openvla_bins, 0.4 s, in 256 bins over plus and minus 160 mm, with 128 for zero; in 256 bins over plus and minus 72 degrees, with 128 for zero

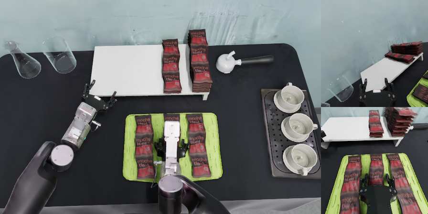R 37 119 872, 5 -39 92, 100 3 -4, 69. L -189 -56 866, 35 -79 51, 87 48 15, 69. Camera 862, -2 -44 -90

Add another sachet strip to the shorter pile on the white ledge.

128 129 129 128 128 127 102 128 128 128 128 128 128 255
